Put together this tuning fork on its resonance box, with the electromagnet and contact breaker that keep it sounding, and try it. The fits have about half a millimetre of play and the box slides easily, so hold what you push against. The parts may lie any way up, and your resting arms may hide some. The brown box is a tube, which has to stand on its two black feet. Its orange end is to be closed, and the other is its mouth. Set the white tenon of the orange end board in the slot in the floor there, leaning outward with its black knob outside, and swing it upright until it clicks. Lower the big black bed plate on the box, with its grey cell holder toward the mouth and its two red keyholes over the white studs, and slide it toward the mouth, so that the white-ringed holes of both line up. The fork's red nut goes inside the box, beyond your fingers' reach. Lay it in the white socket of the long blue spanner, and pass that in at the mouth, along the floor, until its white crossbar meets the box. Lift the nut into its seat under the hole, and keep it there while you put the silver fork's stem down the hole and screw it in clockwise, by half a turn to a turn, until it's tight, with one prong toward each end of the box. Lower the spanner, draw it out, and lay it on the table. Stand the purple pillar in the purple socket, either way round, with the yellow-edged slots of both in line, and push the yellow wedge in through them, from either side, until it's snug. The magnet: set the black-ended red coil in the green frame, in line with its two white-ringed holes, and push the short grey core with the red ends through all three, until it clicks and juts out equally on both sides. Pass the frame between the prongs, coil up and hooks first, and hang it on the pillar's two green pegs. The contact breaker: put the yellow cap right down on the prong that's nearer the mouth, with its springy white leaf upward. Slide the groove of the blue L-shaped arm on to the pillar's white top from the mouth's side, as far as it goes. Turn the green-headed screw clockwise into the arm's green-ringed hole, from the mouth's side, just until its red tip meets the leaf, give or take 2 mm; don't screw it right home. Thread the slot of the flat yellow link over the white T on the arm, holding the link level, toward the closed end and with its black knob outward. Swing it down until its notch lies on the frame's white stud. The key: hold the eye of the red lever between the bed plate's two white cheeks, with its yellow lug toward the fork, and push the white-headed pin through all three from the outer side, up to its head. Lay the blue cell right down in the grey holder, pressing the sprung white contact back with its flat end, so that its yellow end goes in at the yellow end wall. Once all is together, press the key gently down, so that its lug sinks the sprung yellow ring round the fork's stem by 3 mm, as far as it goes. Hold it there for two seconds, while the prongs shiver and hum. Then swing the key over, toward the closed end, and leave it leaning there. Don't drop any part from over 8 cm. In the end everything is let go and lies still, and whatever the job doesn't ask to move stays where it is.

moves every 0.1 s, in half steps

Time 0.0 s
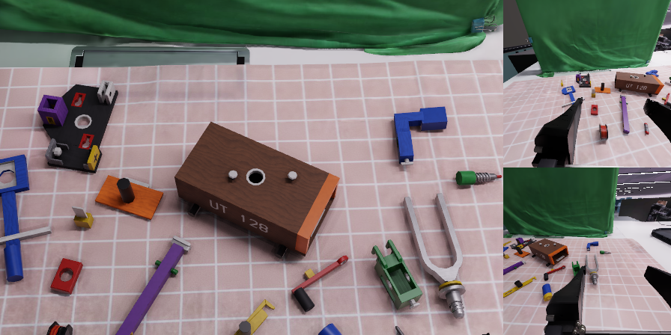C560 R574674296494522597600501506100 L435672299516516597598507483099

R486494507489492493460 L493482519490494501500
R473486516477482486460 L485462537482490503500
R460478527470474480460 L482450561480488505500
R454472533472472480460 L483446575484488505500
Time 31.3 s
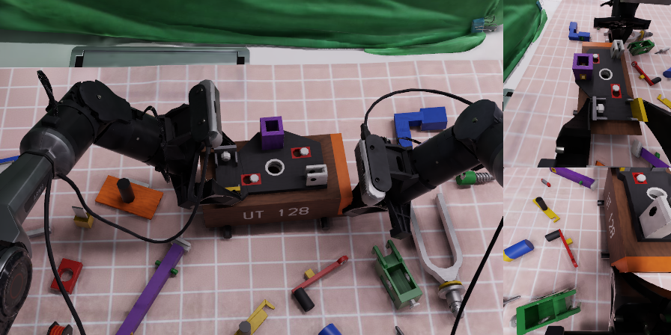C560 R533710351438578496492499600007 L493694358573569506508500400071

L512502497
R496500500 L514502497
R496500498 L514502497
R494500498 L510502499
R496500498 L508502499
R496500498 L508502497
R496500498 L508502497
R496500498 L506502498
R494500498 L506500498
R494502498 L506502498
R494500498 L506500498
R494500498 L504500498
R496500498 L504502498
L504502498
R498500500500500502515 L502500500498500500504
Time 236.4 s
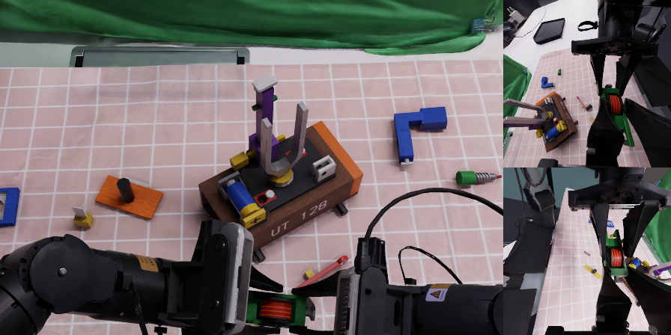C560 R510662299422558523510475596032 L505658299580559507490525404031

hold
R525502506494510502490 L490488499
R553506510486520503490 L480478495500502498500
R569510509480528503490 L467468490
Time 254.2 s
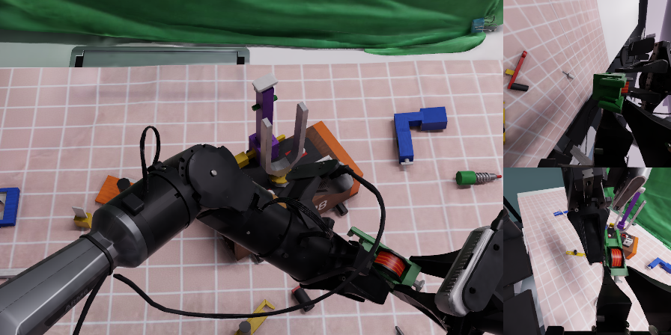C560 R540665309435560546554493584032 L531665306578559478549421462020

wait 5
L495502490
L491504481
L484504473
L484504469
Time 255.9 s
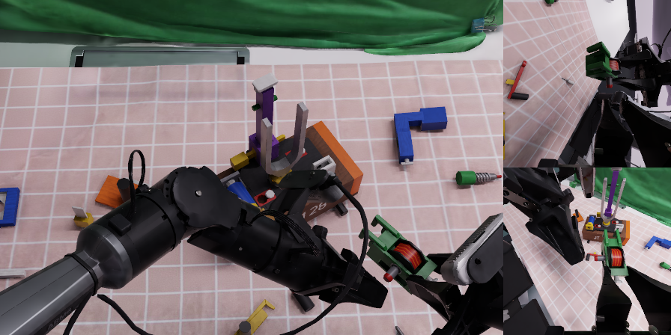C560 R545668312445567550572507569032 L531665306583554485542422455020

R532512524478538502490 L523518542509492485500
R534514524478538502490 L523518544509492485500
R534514526478538502490 L525518546509492485500
R532512526478538502490 L527518546507492485500
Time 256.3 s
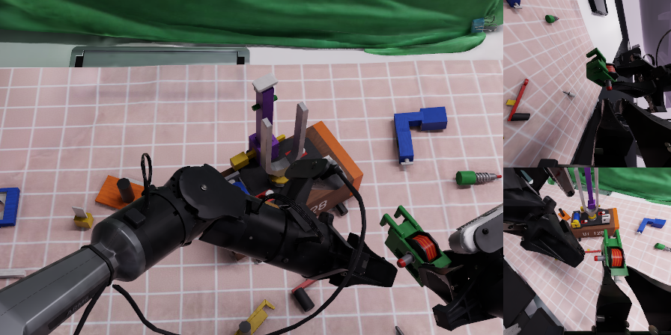C560 R550671315455573551584517551032 L535668313588547491538421452020

R530510526480538501490 L529516546507490485500
R528508524482534501490 L529510544507490485500
R522506520490526501490 L520504533505494490500
R519504519492520501490 L518502527505496490500
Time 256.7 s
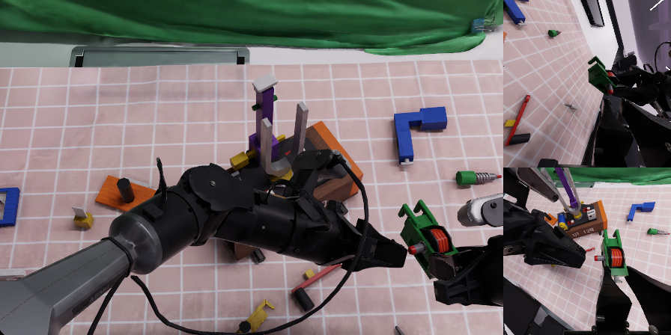C560 R554673318462578549591523534032 L539670319591542497535420451020

R517502517494518498490 L516504525503496492500
R515500517494516498490 L516506525503494492500
R513500513496514498490 L514504521502494494500
R513500513496512498490 L511504519502496494500
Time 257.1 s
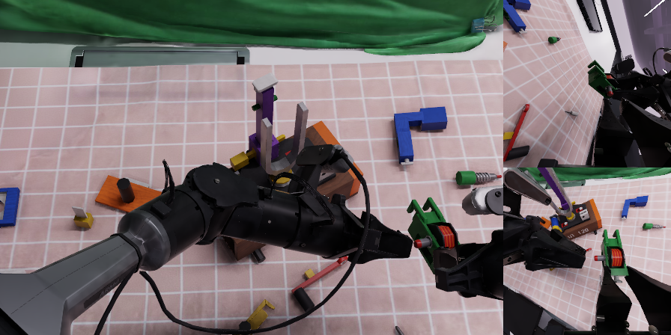C560 R556674319466581548594524525032 L541671322592539499533419451020

R511500513496512500490 L513504517502496494500
R511500513496512500490 L513504517502496494500
R511500511496510498490 L511504515502496494500
R509498509498506498490 L509502511
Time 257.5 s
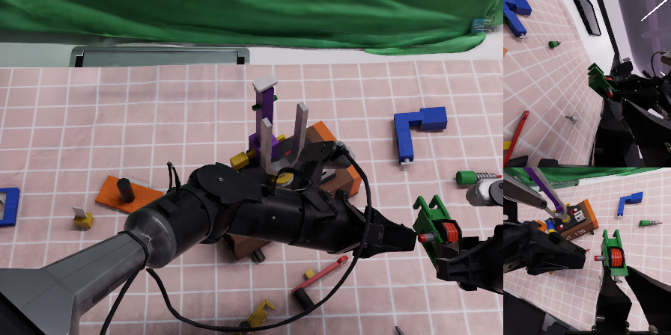C560 R557674321468582548595526519032 L543671324593536501532419451020

R506498506 L505502508
R504498504 L504502504
R502498502 L502502502
L502502504
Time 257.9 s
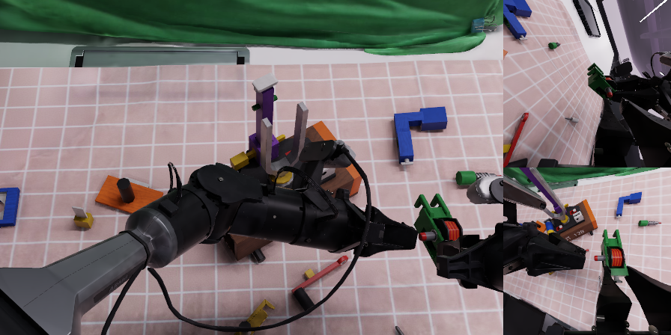C560 R557674321469582548595526518032 L543671324594535502532419451020

R504498502 L502502504
hold
hold
hold
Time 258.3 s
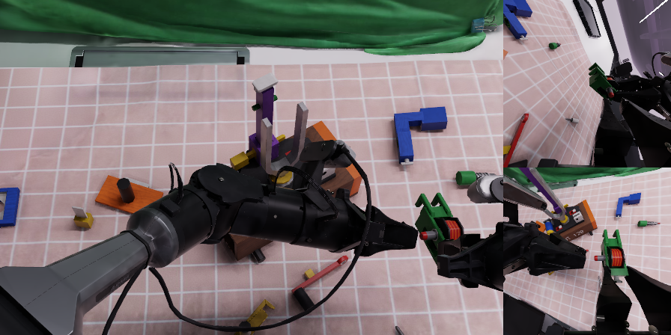C560 R557674321469582548595525518032 L543672325594535502532419451020

hold
L506502498500500500495
L512504497500502500495
L516504497500502502495
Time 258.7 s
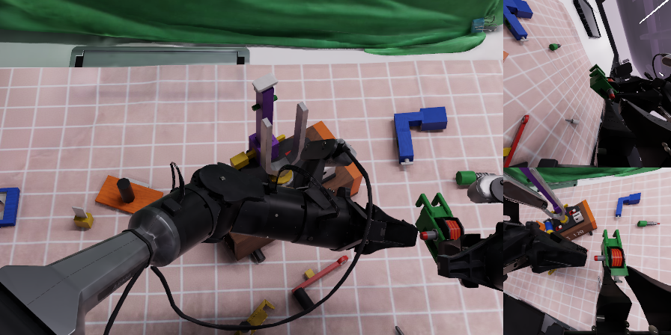C560 R557674321469582548595525518032 L544672325594535502532419451015

L516504495500502502495
L511504491498502502495
L505504492498502502495
L502504494498502502495
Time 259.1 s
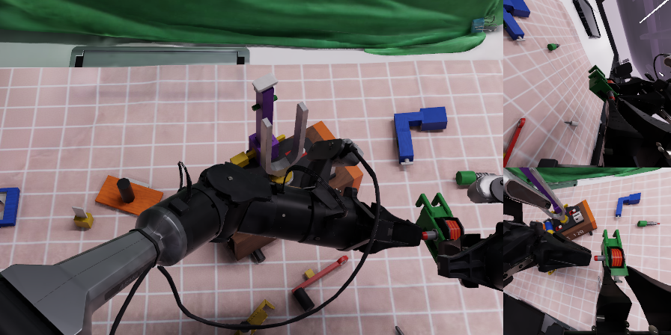C560 R557674321469582548595525518032 L545672325594535502532419451006

L502504494500502502495
L502502494
L502502494
L502502494
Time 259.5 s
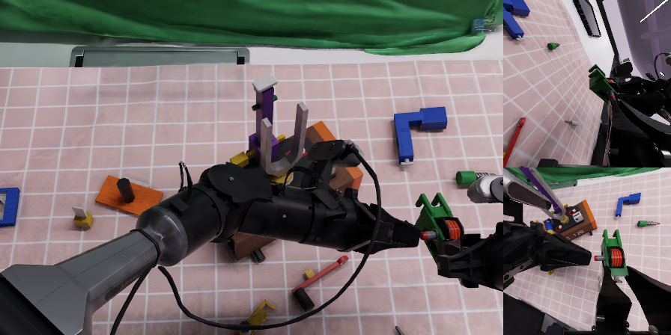C560 R557674321469582548595525518032 L545672325593536502532419451000

hold
hold
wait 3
L502500502
L506500502
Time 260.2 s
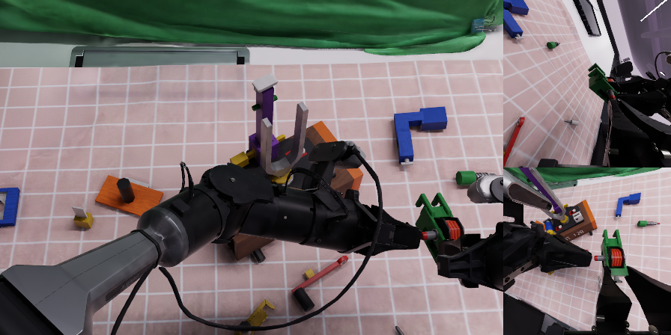C560 R557674321469582548595525518032 L546672325593536501532419451000

L508502501
L510504501
L510506501
L510506503
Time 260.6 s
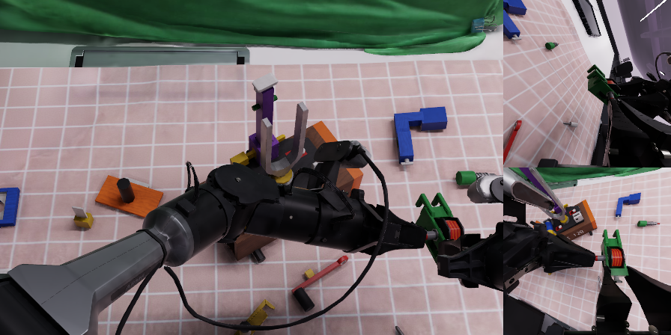C560 R557674321469582548595525518032 L547672325593536501532419451000

L510504503
L510504503
L510506501
L510506501
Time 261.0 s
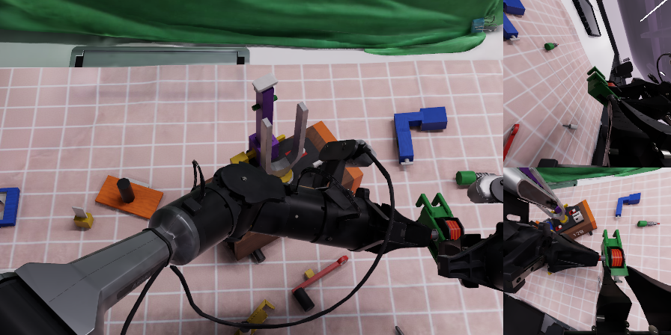C560 R557674321469582548595525518032 L549673325593536501532419451000

L510506501
L510506503
L510506503
L510506501
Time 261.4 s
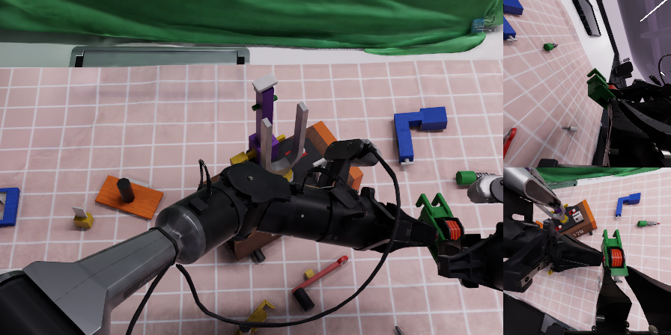C560 R557674321469582548595525518032 L550673326593536501532419451000

L508506501
L504504500
L502504500
L502504500
L502504500
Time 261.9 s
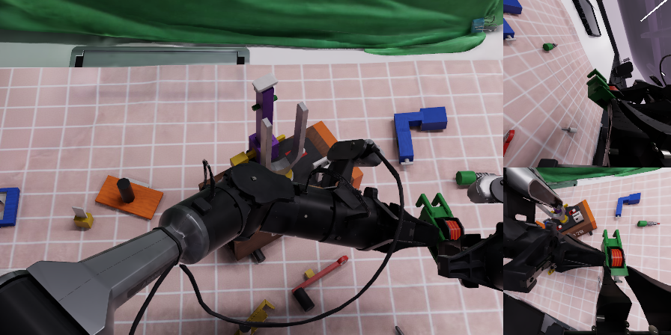C560 R557674321469582548595525518032 L551673326593536501532419451000

hold
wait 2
L500502500500500498530
L500502500500500498530
L500502500502500498519
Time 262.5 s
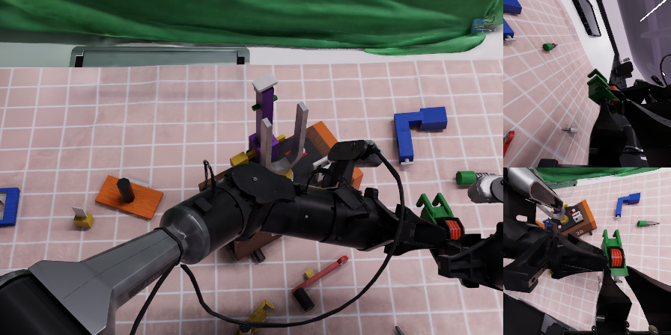C560 R558674321469582548595525518032 L551674326593536501531419450028

hold
hold
hold
hold
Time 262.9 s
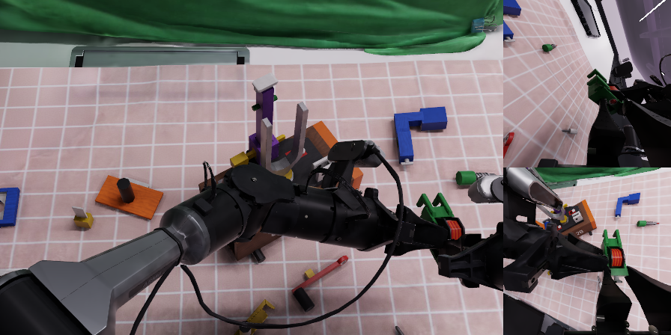C560 R558674321469582548595525518032 L551674326594535502531419450029

hold
hold
L486496501
L472490502498500502500
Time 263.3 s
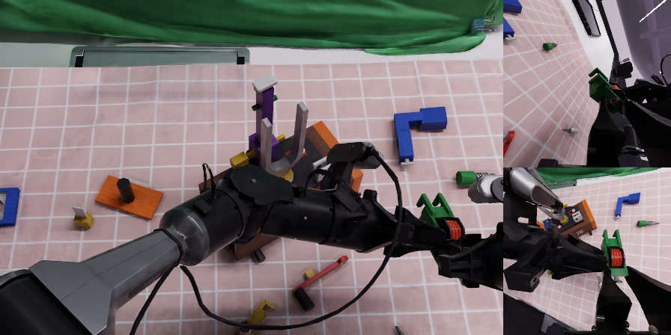C560 R558674321469582548595525518032 L551674325593535501532419451029

L446478496503498508500
L427468489507498514500
L435468489507500514500
R481486515506494496490 L436466479511500515500
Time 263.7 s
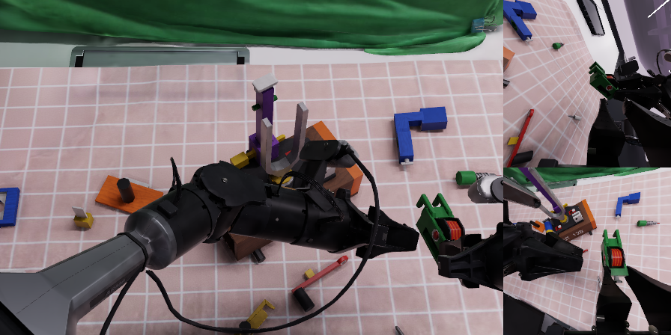C560 R557674321469582548595525519032 L541671324591541503537423449029

R462472531511488489490 L435466467515500517500
R451464542515486487490 L429464459520500521500
R466474535513492489490 L448470474515498515500
R460480535515490489490 L442476480517494517500
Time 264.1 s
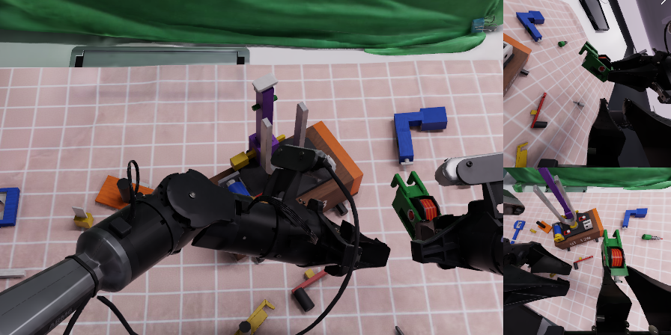C560 R550669326470581550594518527032 L531666317587549506543431442029

R444482536517486489490 L432478479521492518500
R437480541519484489490 L424478475524490520500
R431480541521482490490 L423480484526488520500
R427480539523482492490 L421484492526486520500
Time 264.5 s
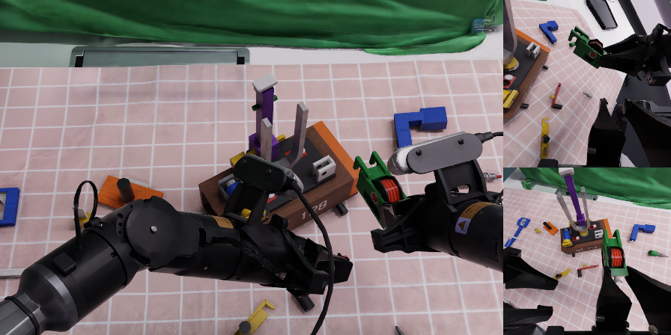C560 R539667331468578554592510539032 L520663313580557516553444437029

R426482535523482492490 L422488498523484518500
R424480534524482494490 L418492506525482518500
R420478530522484496490 L415494514525478518500
R428480525520486497490 L423494520523480516500
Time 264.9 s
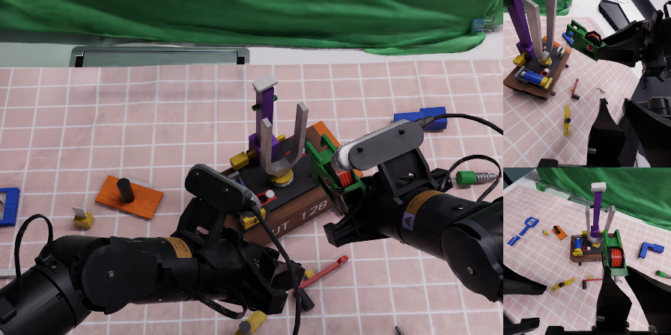C560 R526665336465573558587503549032 L507662312572563530564458435029

R455484517514492499490 L420496528523476514500
R481490511510496499490 L416496532525474514500
R495492508506498500490 L422496534525476512500
R497492508 L421496540525474510500
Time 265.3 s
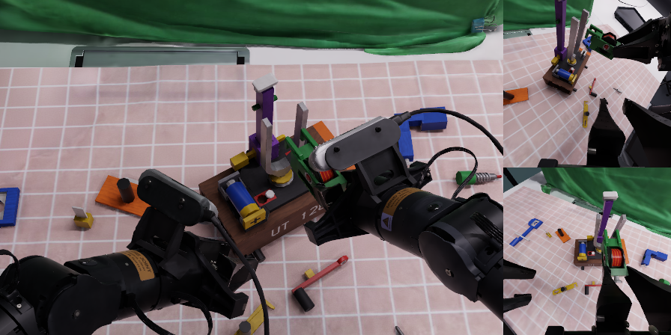C560 R522664337464572559586501551032 L494663315562565544574472439029

R499494508 L419498544525474510500
R498494506 L423498544523474510500
R500496506 L423500546521474511500
R500496504 L419502548521472511500
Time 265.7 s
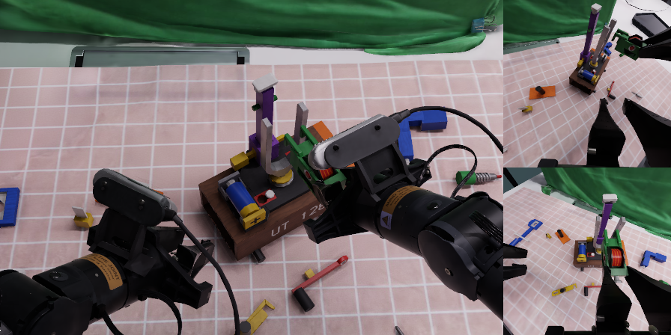C560 R522664337464571560586500552032 L482665321550564558583483447029

L417504550521472511500
L419506550521474511500
L421510550519476511500
L421512548519476511500
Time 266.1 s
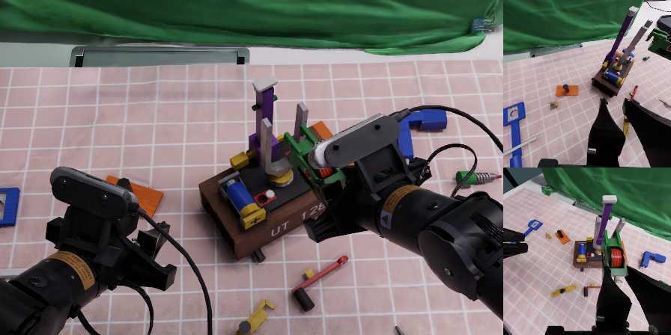C560 R522663337464571561586500552032 L469669328536562570591494458029

L444504536515482507500
L446512534510484505500
L442522536507484508500
L433534541505482510500
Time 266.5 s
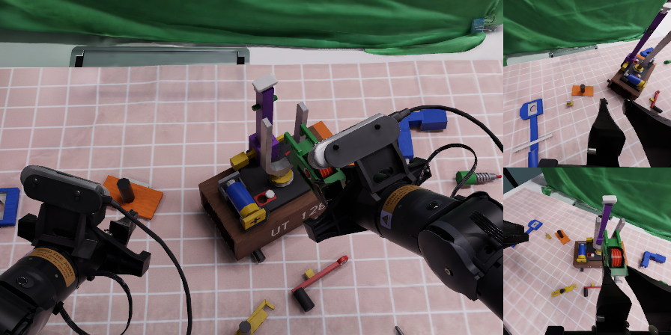C560 R522663337464571561586500552032 L459673333526561575595500468029

L452526532505486508500
L454532527502488506500
L450540528500488504500
L442550530498488504500
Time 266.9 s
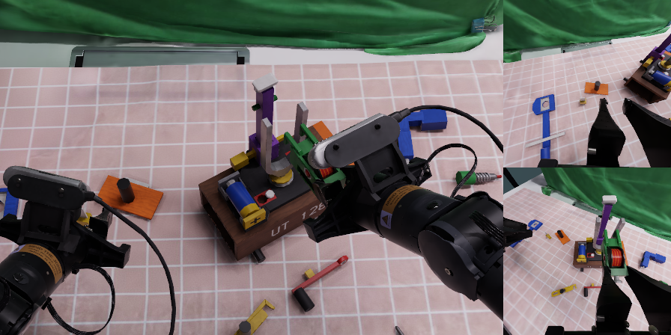C560 R522663337464571561586500552032 L451678336518562576596504474029

L458536523500490502500
L463540521498494502500
L461550519496494502500
L459560519492494501500
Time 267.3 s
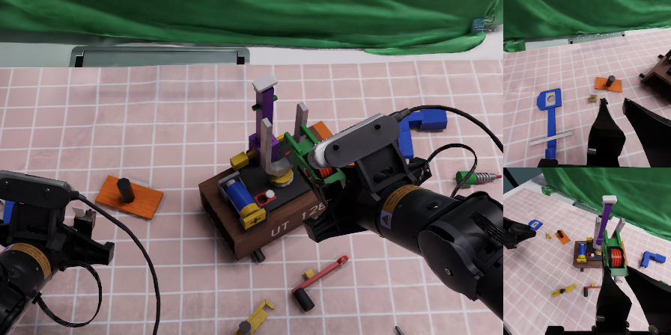C560 R522663337464571561586500552032 L443688339512566574598504480029

L469548514494496500500
L479540512496500498500
L487536509
L491536509498502496500
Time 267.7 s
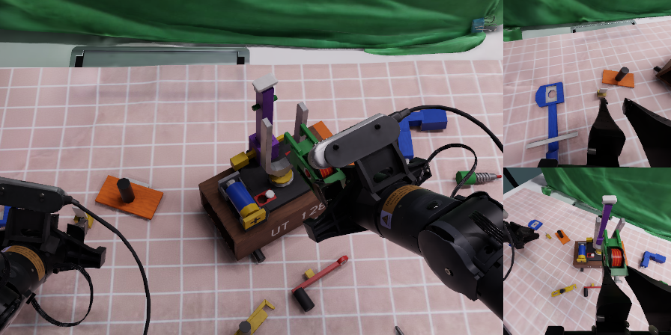C560 R522663337464571561586500552032 L439696340512569572598504480029

L492532507
L492524507
L494518506500502496500
L494516506
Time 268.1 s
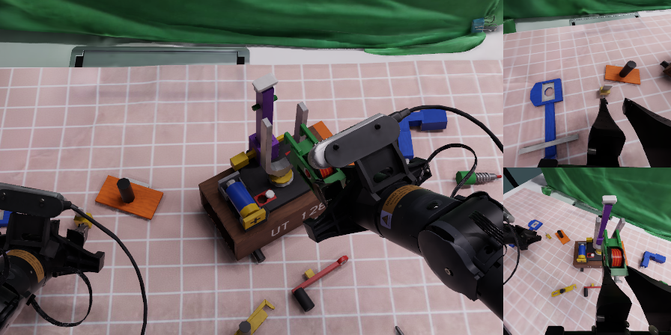C560 R522663337464571561586500552032 L438701340513570571598503480029

L496514506
L496514506
L494514504500500498500
L496510504
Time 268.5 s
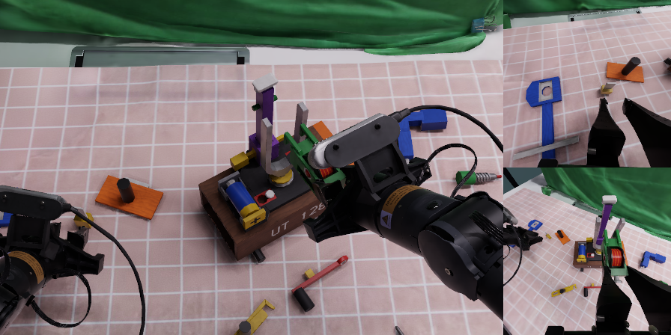C560 R522663337464571561586500552032 L438704341514570570598502479029

L498504504
L498500504
L498498504
L498498504
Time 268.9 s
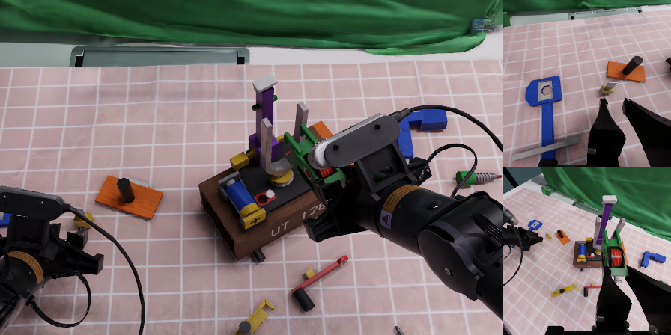C560 R522663337464571561586500552032 L437704341514570570598502479029

hold
hold
hold
hold
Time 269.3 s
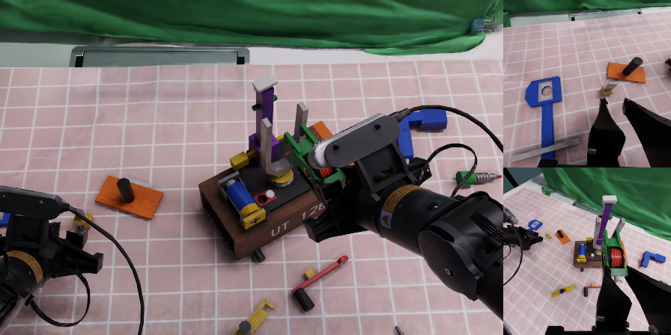C560 R522663337464571561586500552032 L437704341514570570598501479029

hold
R498500498502500500490
R493498509
R487498519
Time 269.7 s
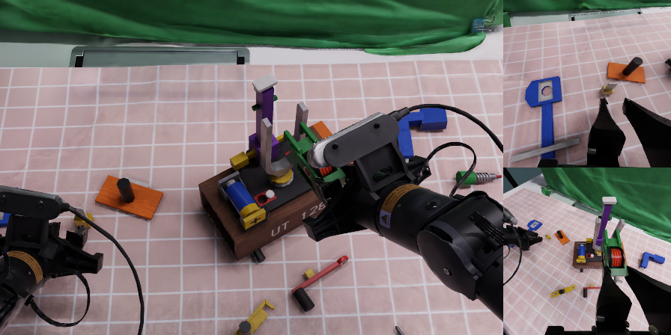C560 R521663338464570561586499552032 L437704341514570570598501479029

R484500527
R482500529
R482500527
R484498523
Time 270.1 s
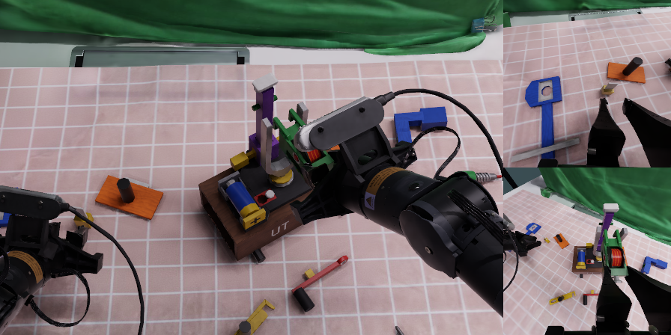C560 R518663343464570561586499552032 L437704341514570570598501479029

R487498519
R493500511
R495502508
R495502510
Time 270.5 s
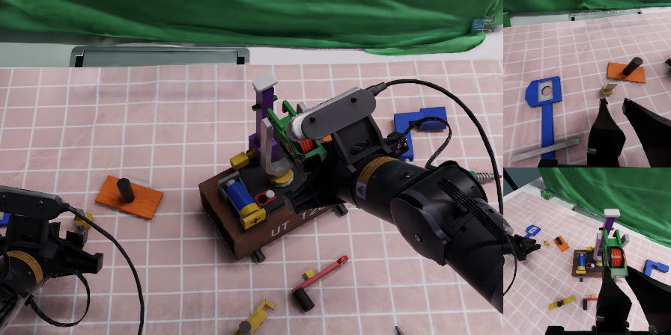C560 R516663346464570562586499552032 L437704341514570570598501479029

R493500513
R493500513
R496502506
R500504500
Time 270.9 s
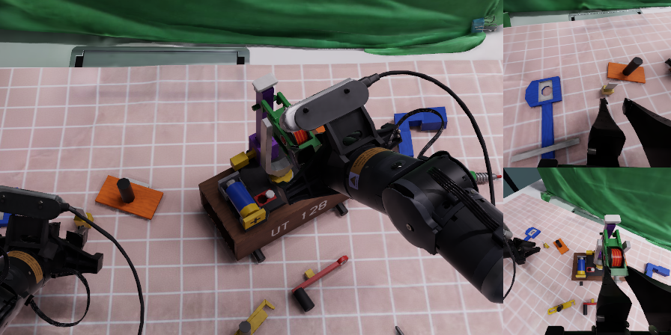C560 R515663348463569562585499552032 L437704341514570570598501479029

R502504496
R502504496
R502504496
R502504496
R502504496
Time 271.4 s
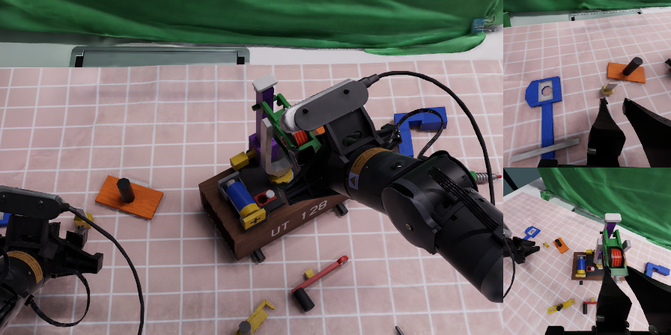C560 R515663348464570562585498552032 L437704341514570570598501479029

hold
hold
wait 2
R498498500500502500507
hold
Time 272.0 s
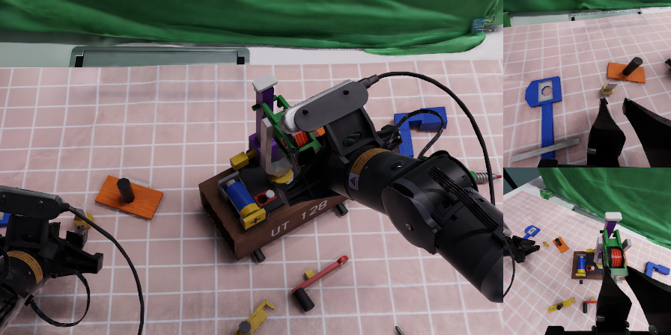C560 R515663348464570561586499552032 L437704341514570570598501479029

R494498504
R495500508
R493500511
R493500509
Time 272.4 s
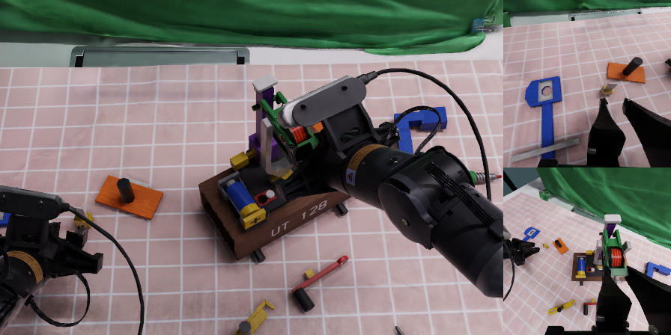C560 R515663349464570561586499551032 L437704341514570570598501479029

R495500508
R495500508
R494500506
R494500506
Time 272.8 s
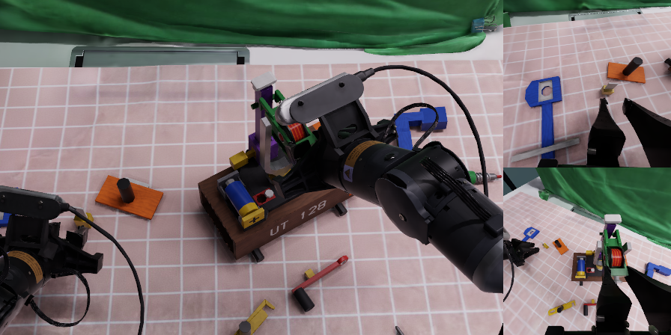C560 R514663349464571561586499551032 L437704341514570570598501479029

R496500504
R496500504
R496500504
R496500504
R496498504
R496498504
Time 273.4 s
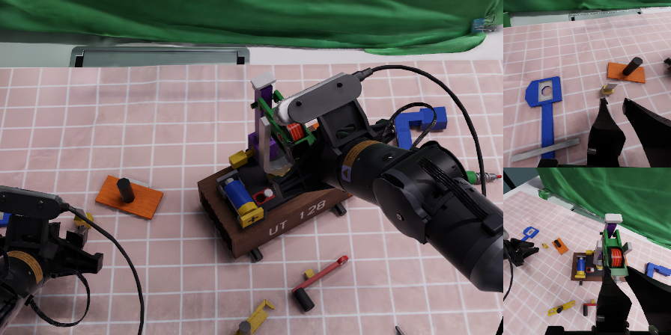C560 R514664350465571561586499551032 L437704341514570570598501479029

R498498502
R500496502
R500496500
hold
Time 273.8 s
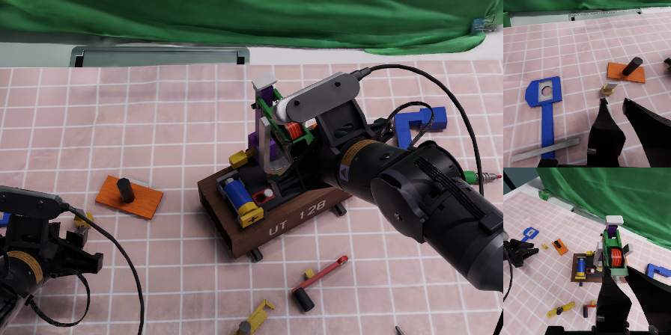C560 R514664350465570561586499551032 L437704341514570570598501479029

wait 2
R500498502
R498498506
R497498510
R495500512
R495504510
